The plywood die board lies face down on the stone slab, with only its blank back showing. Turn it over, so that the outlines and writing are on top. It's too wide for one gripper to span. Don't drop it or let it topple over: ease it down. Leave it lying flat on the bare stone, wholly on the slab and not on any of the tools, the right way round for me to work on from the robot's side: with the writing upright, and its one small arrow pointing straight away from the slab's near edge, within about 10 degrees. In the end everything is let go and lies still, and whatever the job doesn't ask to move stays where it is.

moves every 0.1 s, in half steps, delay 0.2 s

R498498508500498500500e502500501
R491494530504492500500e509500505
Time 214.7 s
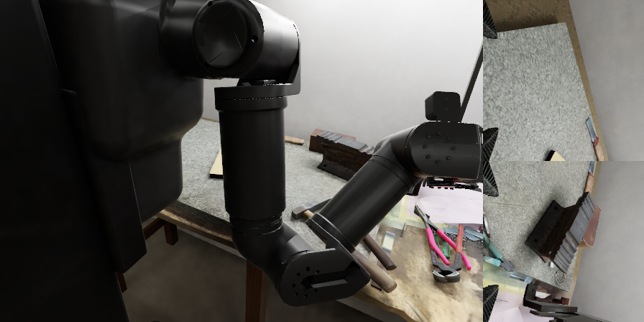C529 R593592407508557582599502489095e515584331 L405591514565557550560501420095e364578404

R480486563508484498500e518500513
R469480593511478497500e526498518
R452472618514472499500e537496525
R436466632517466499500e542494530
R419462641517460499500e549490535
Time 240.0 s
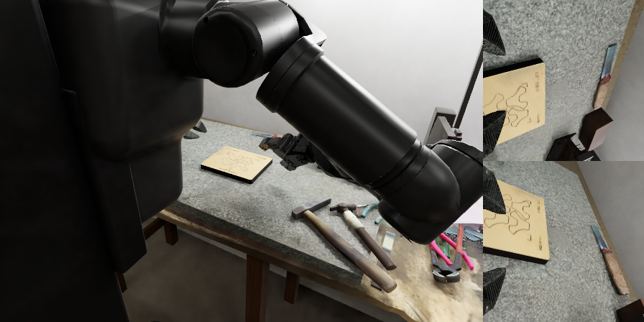C529 R524613459474556579578560483064e558556327 L468612497582556512550439438065e353557440

hold
hold
hold
hold
hold
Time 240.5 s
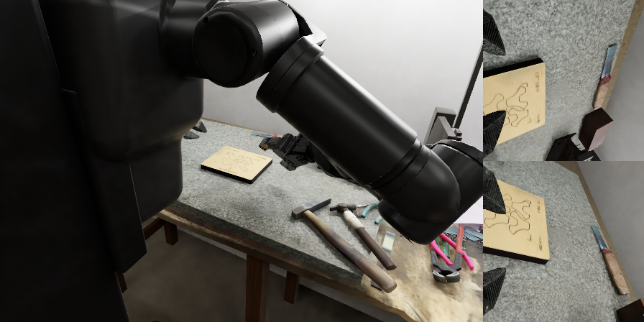C529 R524613459474556579578560483064e558556327 L468612497582556512550439438065e353557440

done
